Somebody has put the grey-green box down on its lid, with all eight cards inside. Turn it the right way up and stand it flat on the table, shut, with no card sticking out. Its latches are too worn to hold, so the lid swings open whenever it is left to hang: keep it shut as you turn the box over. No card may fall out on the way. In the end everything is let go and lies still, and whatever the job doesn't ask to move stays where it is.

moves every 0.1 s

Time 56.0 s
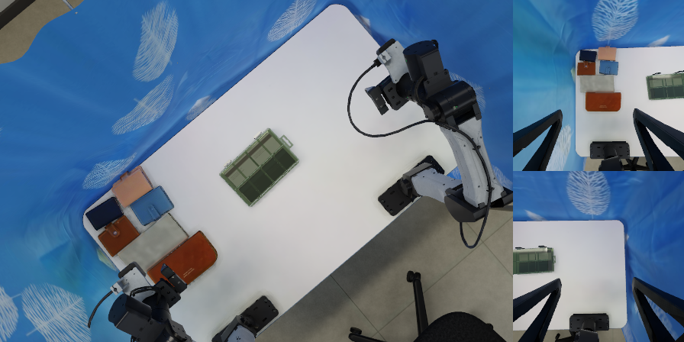C588 R570788309469588536576500565098 L436788193468587536576501564098

R494503495497499501494 L506503507502504500500
R488507491494498502494 L512507513503508500500
R480513485489497503486 L520511523506514500492
R473518480485496505488 L528511528508518500492
R477516483487497505494 L525506522508515500500
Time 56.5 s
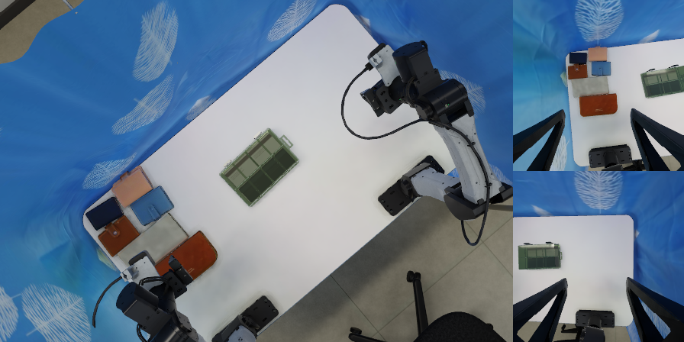C588 R565792305467590527574507567081 L440794199473587542584499555091

R477517481486497505488 L526509522508516499495
R474519479485497506489 L527512525509517499495
R477517481486497505495 L526511522508516499500
R476520482486497506488 L527513522508517499495
R474521481486497507488 L528515524510518499495
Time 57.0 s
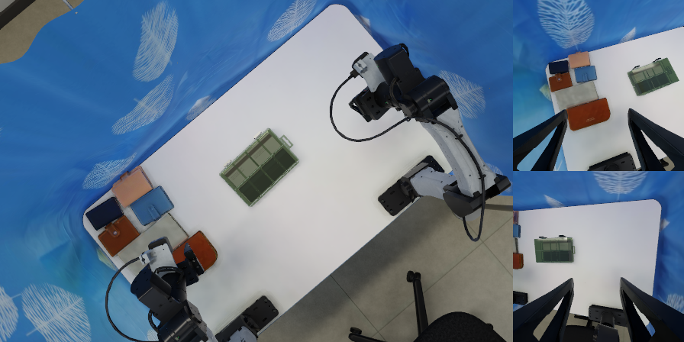C588 R557799299463592511571521567061 L448801208482583553592495538083

R477519482487497506495 L526513520508516499500
R477521481486496506489 L527516519508517498494
R475524481486496506489 L527518521509518499494
R477522482486496506495 L527517518508517499500
R478524481485496506488 L528519518508517498495
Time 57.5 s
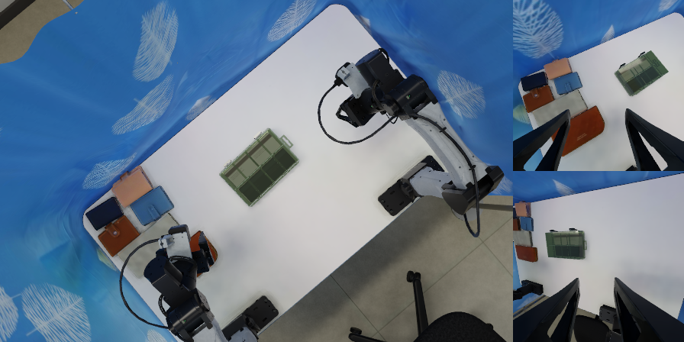C588 R550809293458591495567534565045 L455811216494579561598492520075

R477526481485496506488 L527520520509518499495
R478525481486496506495 L526519517508517498500
R479527480485496506489 L527522516507518498494
R479528480485496506489 L527525518508518498494
R480527480485496506494 L527527517507518497500
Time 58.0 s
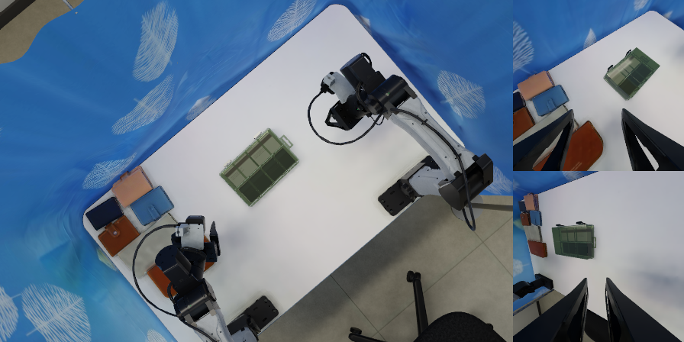C588 R543821288454587480562548562026 L462822223506572569600492500066

R480529480485496505495 L527532515506518497500
R480529480485496506495 L526532515506518497500
R481530480485496506500 L527532514506518497500
R483531480485496505500 L526533513506518497500
R484528481486497505500 L525530511505517497500
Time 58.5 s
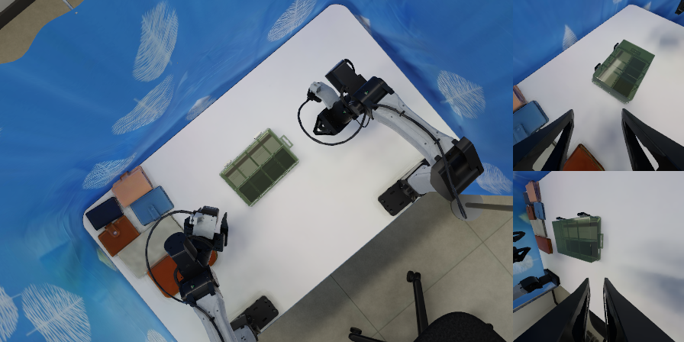C588 R536834283451580466558559556021 L469837230520567571598492481066

R486524482487497505500 L523526509504515497500
R489518484488497504500 L520520507505513497500
R491513487490497504500 L517514506504511497500
R491511489492498504500 L516511504503510497500
R492509490493498504500 L514509504504509498500
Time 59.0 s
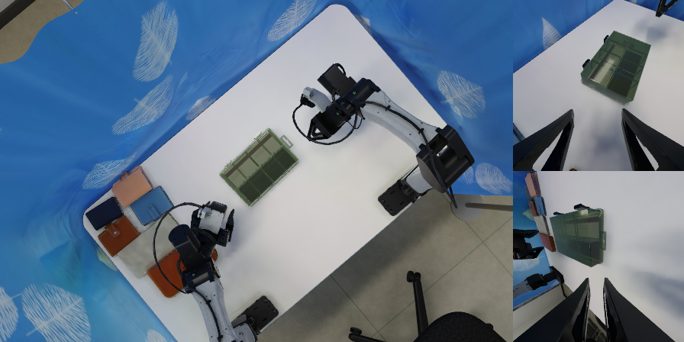C588 R533842280450575457555566551021 L473846233528565571595492469066

R493508489494498503500 L513507503504508498500
R494507490494498503500 L512507502503507498500
R494507491494498503500 L512506503502507498500
R495507492494498503500 L512506503502507498500
R495508491495498502500 L511506503503507498500
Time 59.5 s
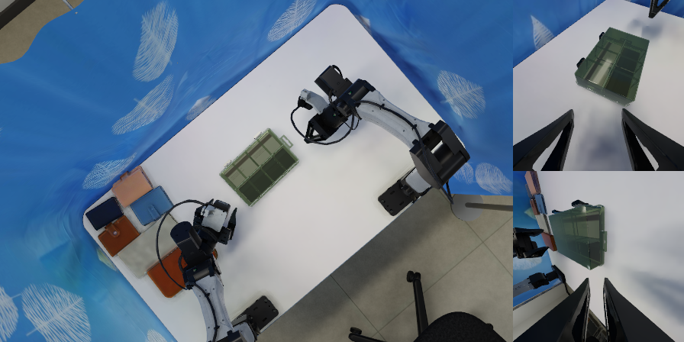C588 R532845279449573454554569549021 L475849234532564570593492465066

R495505492496498502500 L510503502503506498500
R496502493496498502500 L510501500502505498500
R497501494496499502500 L509499500502504498500
R497500495497499503500 L508498501502504498500
R497500495497499503500 L507498501502504498500
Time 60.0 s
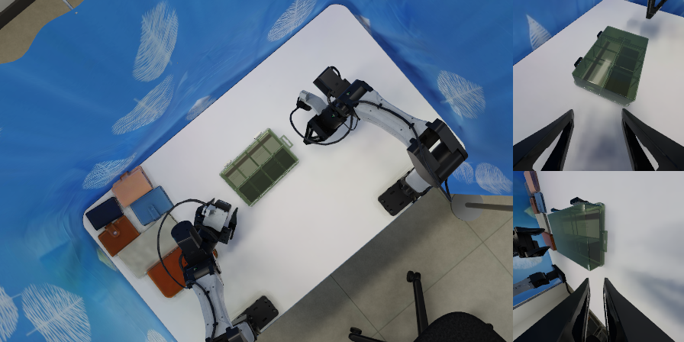C588 R531846278449572452553570548021 L476850234533563570593492463066

R497500495497499502500 L507498501502504498500
R498500496 L506498501502503498500
R498500497 L504498501
R499500498 L502499500
L501500499
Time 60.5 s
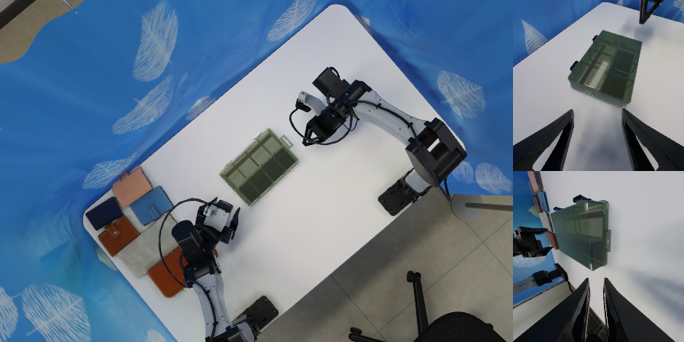C588 R531846277449570450552572547021 L477850234536561570591491460066

hold
hold
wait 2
R499512499500500501500 L501512501503507500500
R497524497 L502523502506514500500
R495532492497500501500 L506531503507521499500
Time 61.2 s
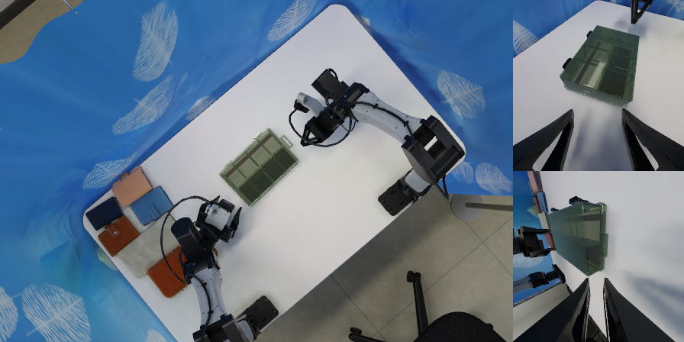C588 R529851277447569451549572549021 L479856234543560567587490452066

R493532488496500500500 L507527505510523500500
R492521487495501500500 L507510512514525501500
R491511487495502500500 L505497518518525502500
R490504489496502500500 L505496517514518502500
R490502490496502499500 L506499516511510502500
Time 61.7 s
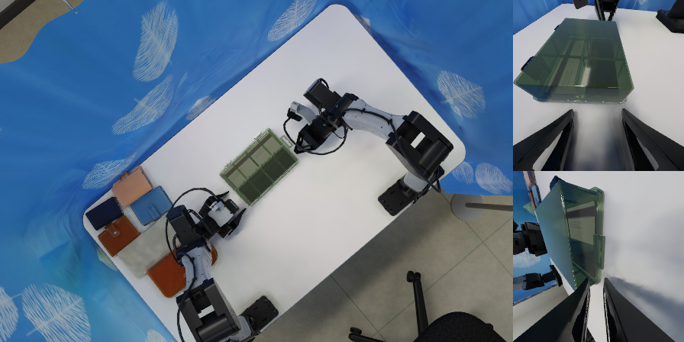C588 R525859272446567449546575548021 L482863236562553558571495430066

R492502490496502498500 L504500513507504502500
R492501491497503498500 L503500510503502501500
R495499493496502499500 L501500506
R495496492496501500500 L500499506
R495489491493500504500 L500499506
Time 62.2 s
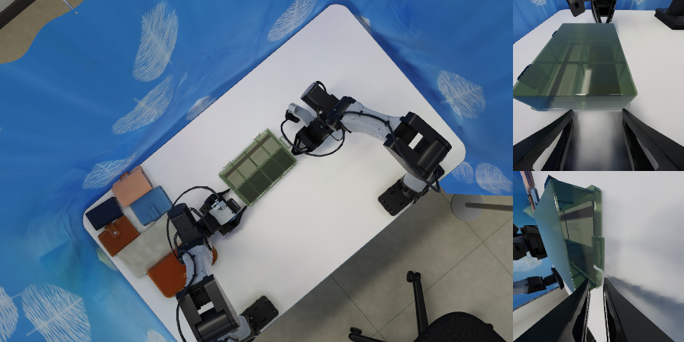C588 R524860271445567450549575545021 L483864238562551559569498428066

R494483490491499507500 L500499506
R492474488487499512509 L500500506
R490466486483499517509 L500500506
R485457481480498521517 L500500506
R480449477478497523513 L501500507
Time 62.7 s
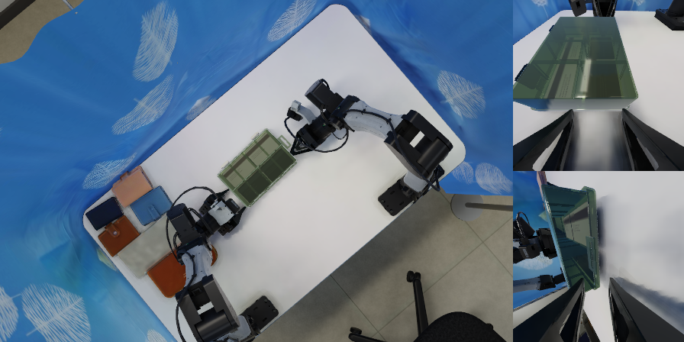C588 R523857272437557447543582537037 L482863238562551560570498429066

R476442471476496524513 L502500507
R475439465475494524507 L504501507
R500500500500500500500 L500500500500500500500
R500500500500500500500 L500500500
R498504507507500502500
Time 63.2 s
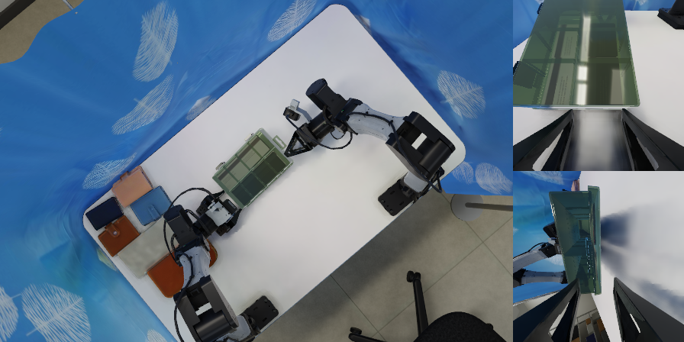C588 R518849270428539442527592528047 L480864237561551561571499430066

R493495503505499505500
R497497500
R498497500
R495495495499497500500 L501500501
R492494491498494499500 L502500502
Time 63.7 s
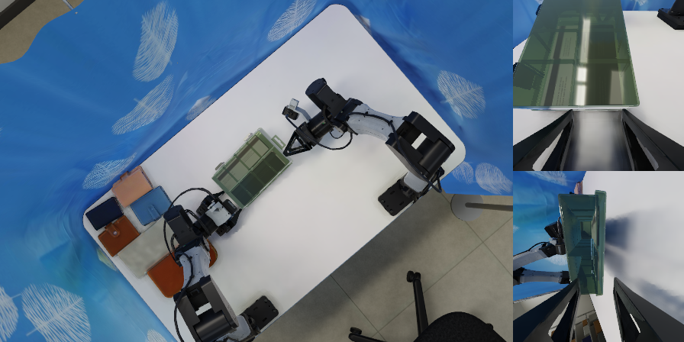C588 R518849270428539442527592528047 L481864237561551561571499430066

R489487489495492500500 L501500502
R485481487493490503500 L501500502
R482477484493492507500 L501500502
R481475482493494510500 L502499502
R482476480490496510500 L503499503
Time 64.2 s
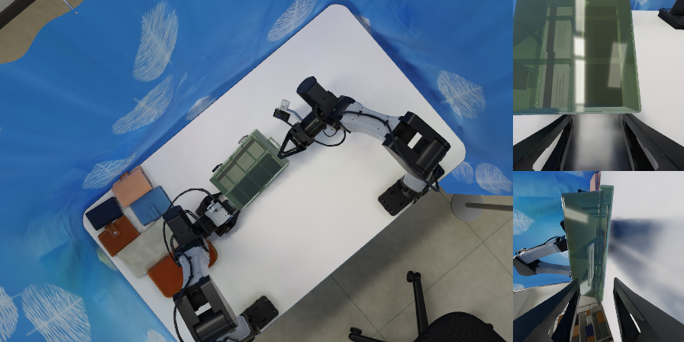C588 R512840267430526434512596524047 L480864237561551561571499430066

R487481478485498505500 L503499503
R495491482485500497500 L503499503
R499496485484501489492 L497498501
R499498489487501489491 L492497500500500499500
R498498491492501492495 L491497501
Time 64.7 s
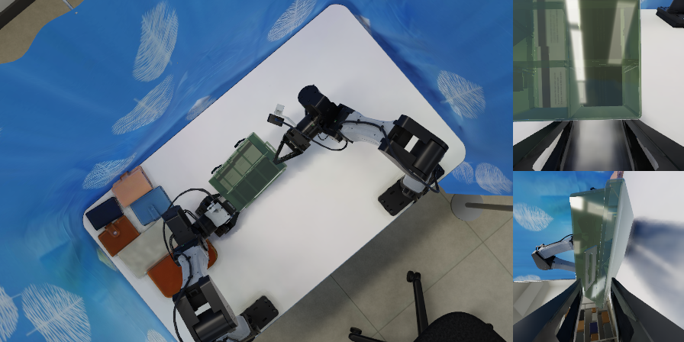C588 R509834263430513430504599514040 L480864237562551560570499429066

R500498496495501493494 L489497500
R502497500497501495494 L488497498
R502494502 L488497498
R498489502503502500530 L491497502
R495485502505502500531 L493498505
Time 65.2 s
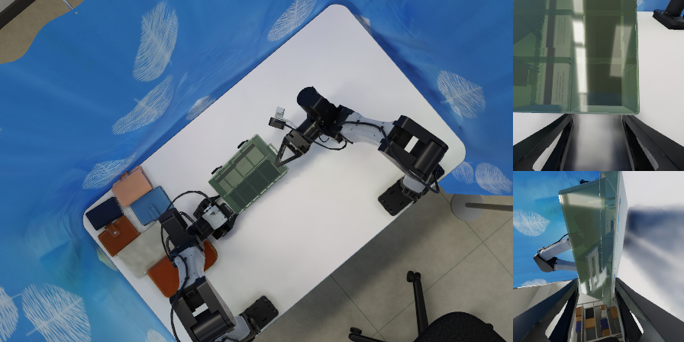C588 R511837261431515429515599507057 L479864235563550559570498428066

R493481502507502501515 L495498506
R490477502510501504500 L496498506
R489476504510501506500 L495498506
R490479506509501507500 L494498506
R491482506507501506500 L494498506
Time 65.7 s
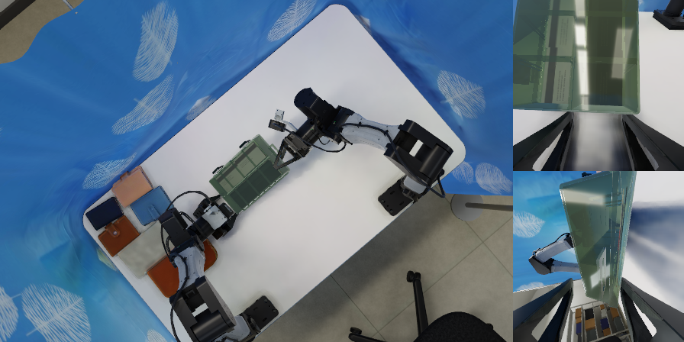C588 R510835260432519429518598510065 L479864235563550559570498428066

R492483506506501506500 L494498505
R492482506505501506500 L494498505
R493482506505501506500 L494498505
R494484505504501505500 L495498504
R496489504503501503500 L496499503
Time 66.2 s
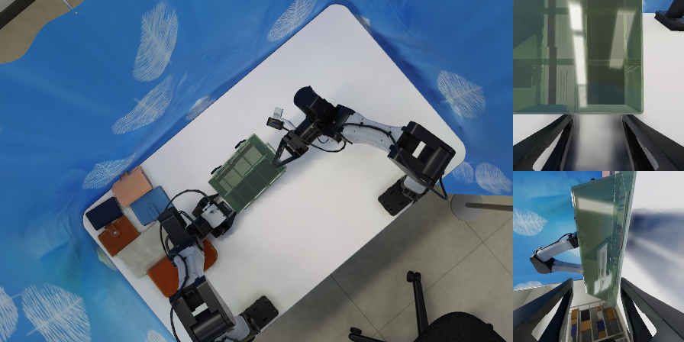C588 R509832261431519430514598513065 L478863236562550560570498429066

R498495503 L498500501
hold
hold
hold
R497510497506500494500
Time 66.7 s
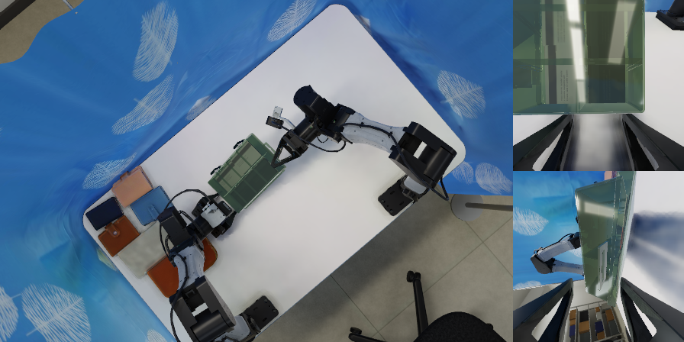C588 R508832261431521431516598513065 L477863236562550560571498429066

R493519493511500489500
R488524491519500489500
R486528492522499489500
R490524497517500491494
R494519502512501494494
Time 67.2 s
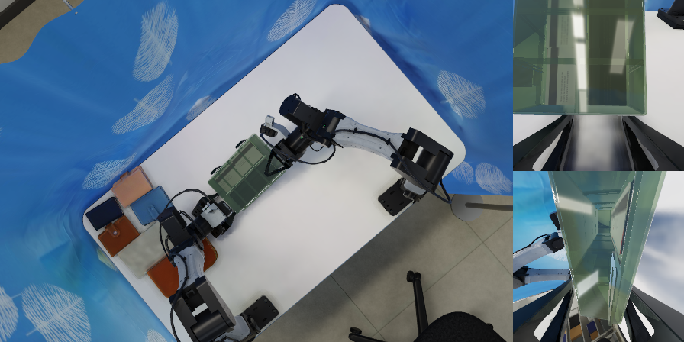C588 R505837257437543436530590531061 L477863236561551560571498430066

R498515503506501496473 L495491488499497500500
R500512501503500497476 L489484477498495500500
R500508500501500498489 L485476467498493501500
R499507499500499498489 L488480473501495503500
R498506500499502499489 L490481473501495503500
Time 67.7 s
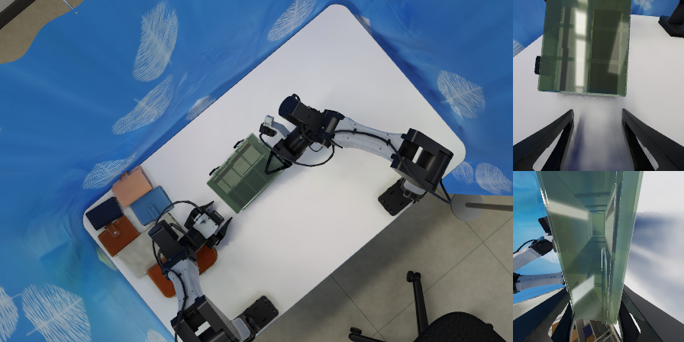C588 R505838258437547438532588534047 L472857229557552564576495436066

R496505500499505500490 L491481468498495502500
R496505499497507500490 L489477463498493502500
R504508495494506496490 L492483475501496504500
R504506493492508496490 L492484475500495504500
R501501495493511499490 L494483470497494502500
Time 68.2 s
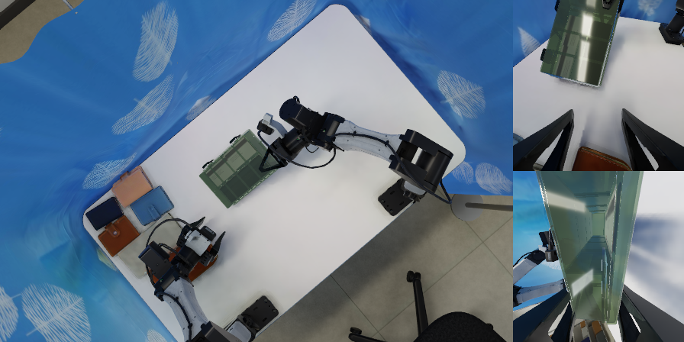C588 R501839259429544445530589534047 L467848218551554567582492444066

R501499494492511499490 L491480470497493503500
R502499495491512498490 L491480476498493505500
R502500496492511498490 L492482481499494505500
R503501497492511497490 L492483485499495505500
R503502497493509498490 L493485488499496504500
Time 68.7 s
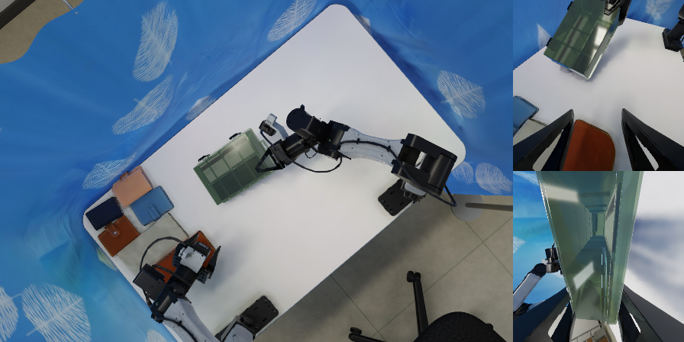C588 R499837259421539452530592525047 L465840209544557569588490453066

R503501498494508498490 L493487491499497504500
R503502497495507498490 L494488492499497504500
R503501497495507499490 L495489493500497504500
R502500498496507500490 L496489494500497504500
R503500498496507499490 L497490494499497503500
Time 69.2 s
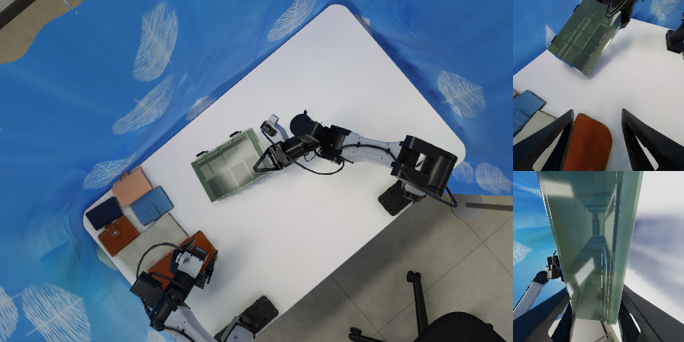C588 R497836259417536457530593520047 L463837207540559570589490456066

R503501499496507499490 L497490494499497502500
R503501499497506499490 L496491495499497502500
R504502499512499506490 L497494497499498502500
R505502498527492512490 L498496498
R505501498545483520490 L499497498
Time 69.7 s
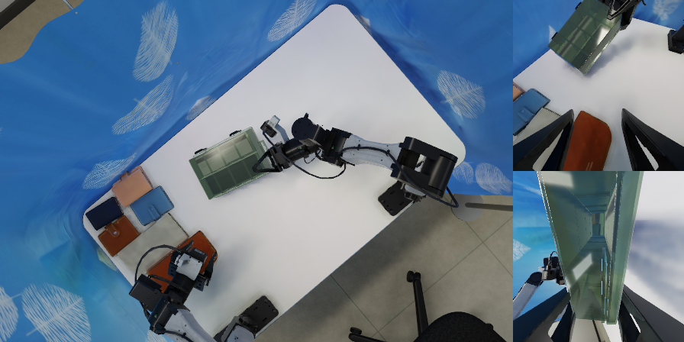C588 R497836259415536462524592532047 L462835206538560570590491458066

R505501498557478526490 L499497498
R505500498565474530490 L500496498
R506500498569473531490 L499497498
R506501497571472532490 L499498499
R506501497572471532490
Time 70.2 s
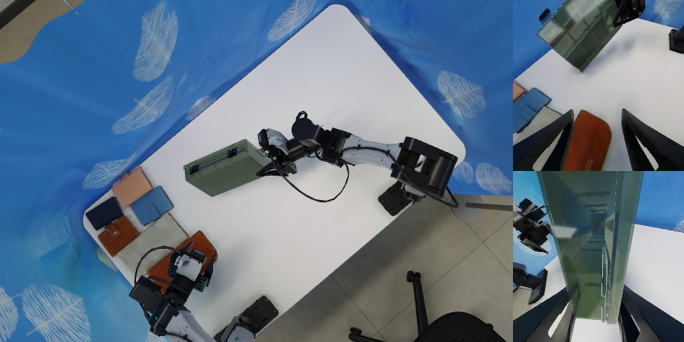C588 R497836259415536462478542588047 L462834205537561570591492459066

R506502497572471532490
R506501497572471532490
R506501497572471532490
R506501497572471532490
R506501497572471532490
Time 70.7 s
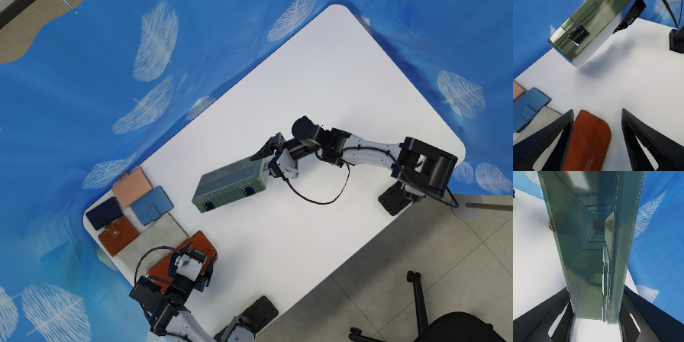C588 R497836259414536463449449569047 L462834205537561570591492459066

R506502497571471531490
R506502497570472531490
R506501497568473530490
R506501497548481521490
R506501497528488512490
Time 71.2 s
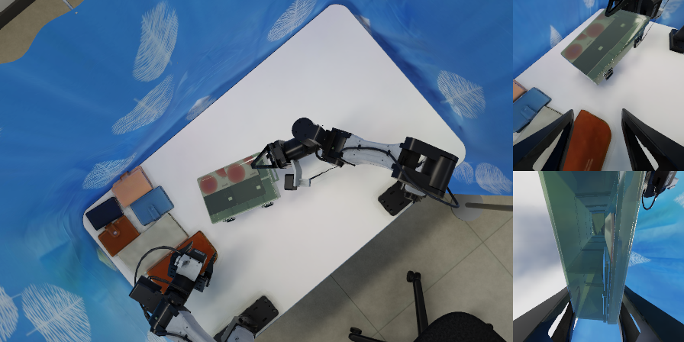C588 R497836260414536463464407493047 L462834205537561570591492459066

R506502497513494506490
R506502496505497502490
R506503496
R506502496
R505503497
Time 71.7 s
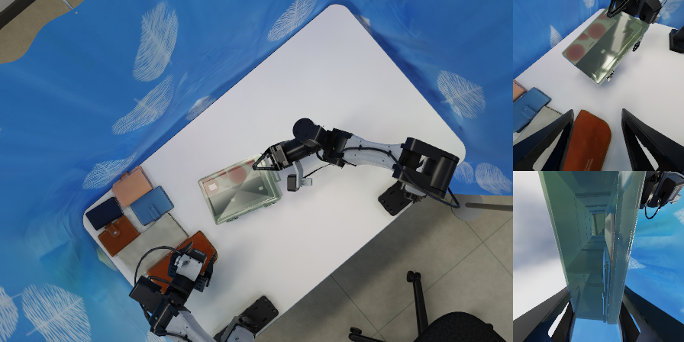C588 R497837259414536463468407483047 L462834205537561570591492459066

R503501497
R502500498
hold
hold
hold
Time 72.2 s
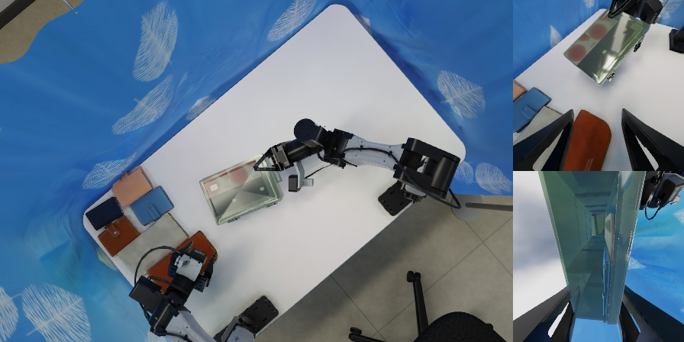C588 R498837259414536463468407484047 L462834205537561570591492459066

hold
hold
R497503498500504498490
R495505498501509497490
R495513500502513496490
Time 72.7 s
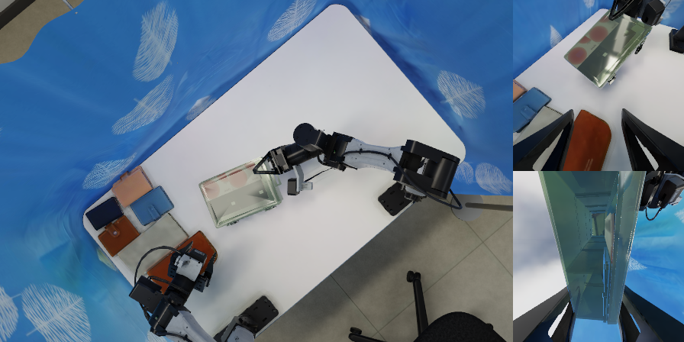C588 R497837256414537465467407485047 L462834205537561570591492459066

R495521506502517495490
R499524511502514494490
R502527513502511492490
R502528512502507491514
R501528510502505490500
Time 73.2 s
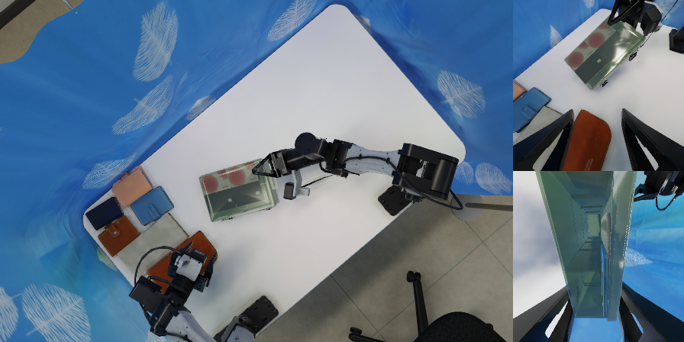C588 R498841257412540474462408487055 L462834205537561570591492459066

R499534507504504485516
R496536507506504481507
R491531508508503483524
R488524510510502486521
R496518512509502491519
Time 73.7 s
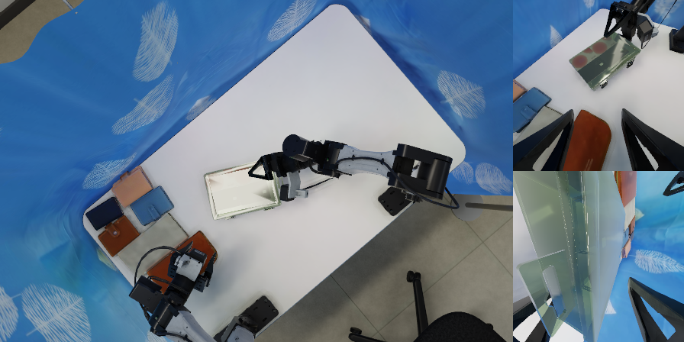C588 R499851256423559476443419486089 L462834205537561570591492459066

R506514514507502495510
R518511516506502497505
R529510516505501496500
R535499518504501497500
R535487517504501499500
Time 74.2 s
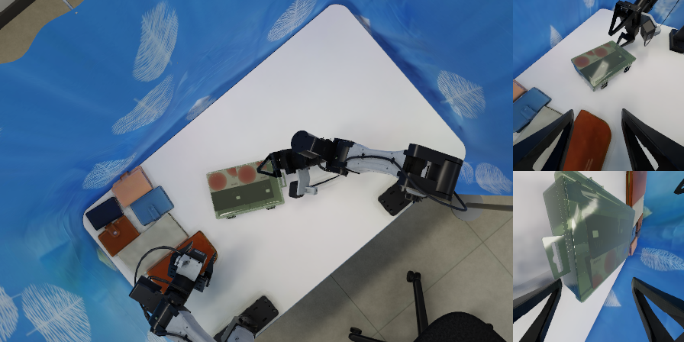C588 R507851259424562479440421484097 L462834205537561570591492459066

R532469514503500500500
R530459512503499499500
R518471510503499500500
R503483509504499502500
R497497509
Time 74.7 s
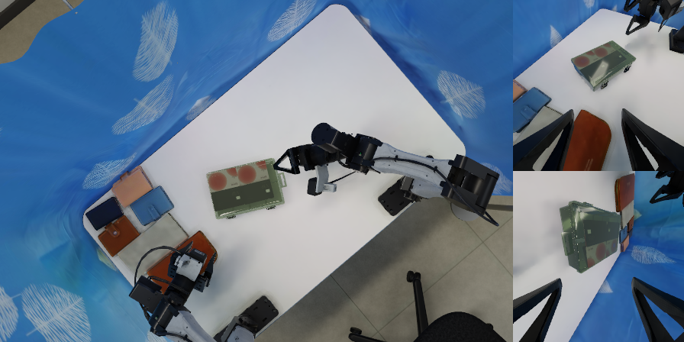C588 R516839261424561479441421483097 L462834205537561570591492459066

R498502509
R498502509
R498502509
R497502507
R498504505
